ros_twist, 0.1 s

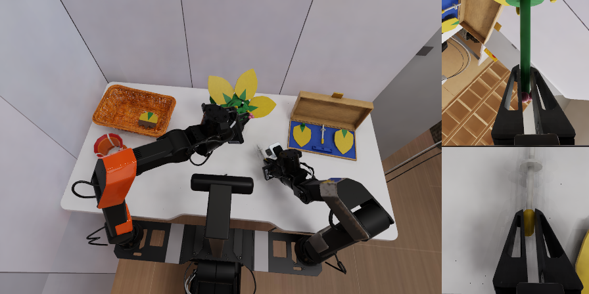R 296 -159 31, 65 38 -66, 50 -86 0, 10. L 316 -55 287, 73 -60 -34, 62 36 70, 9. Camera -106 -4 889, 46 2 -89, 8 -100 1

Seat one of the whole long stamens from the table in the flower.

right_twist: {linear: {x: -0.006, y: 0.000, z: -0.009}, angular: {x: 0.00, y: 0.00, z: 0.00}}
right_gripper: {position: 0.000}
left_twist: {linear: {x: 0.000, y: 0.000, z: 0.000}, angular: {x: 0.00, y: 0.00, z: 0.00}}
left_gripper: {position: 0.000}
